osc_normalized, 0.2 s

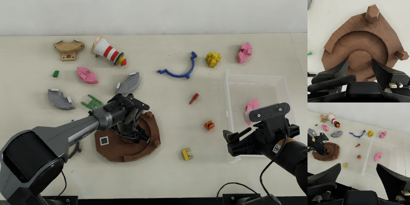R 187 -243 283, 60 17 -79, 27 -96 1, 98. L 249 75 47, -3 2 -100, -54 -84 -1, 63. Camera 9 -10 834, 42 -1 -91, -1 -100 0

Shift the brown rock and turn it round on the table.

[0.000, 0.000, 0.000, 0.000, 0.000, 0.000, -1.00, -0.002, -0.023, 0.011, 0.006, -0.008, -0.229, -0.04]
